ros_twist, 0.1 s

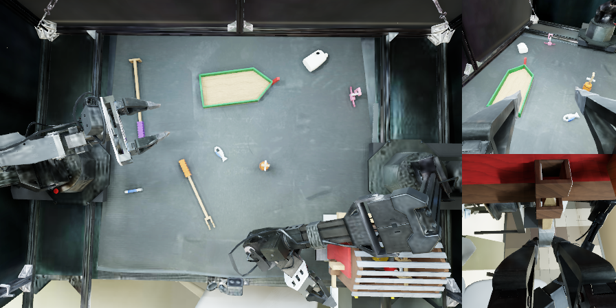R -292 -221 170, -56 -83 0, 1 -1 100, 13. L 114 176 220, 31 -93 -21, -93 -34 12, 62. Camera -6 -1 870, 7 2 -100, 2 -100 -2

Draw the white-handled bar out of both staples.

right_twist: {linear: {x: -0.036, y: 0.002, z: 0.001}, angular: {x: 0.00, y: 0.00, z: 0.00}}
right_gripper: {position: 0.000}
left_twist: {linear: {x: 0.000, y: 0.000, z: 0.000}, angular: {x: 0.00, y: 0.00, z: 0.00}}
left_gripper: {position: 0.062}
